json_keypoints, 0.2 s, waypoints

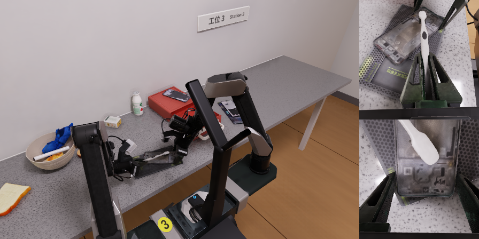R 243 -57 18, 26 36 -89, 83 -56 1, 74. L 247 91 68, 8 -91 -41, -98 -14 11, 10. Camera -393 373 800, 65 -47 -60, -59 -81 0
{"right": {"points": [211.5, -101.0, 125.0, 203.9, -31.1, 17.1, 281.5, -83.7, 18.2]}, "left": {"points": [237.8, 200.0, 116.4, 232.6, 88.8, 69.1, 262.3, 92.9, 65.9]}}

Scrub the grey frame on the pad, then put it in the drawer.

{"right": {"points": [211.6, -100.9, 125.2, 208.0, -33.9, 17.2, 277.4, -81.0, 18.3]}, "left": {"points": [238.1, 200.3, 103.1, 238.0, 89.9, 54.9, 257.7, 92.7, 52.6]}}
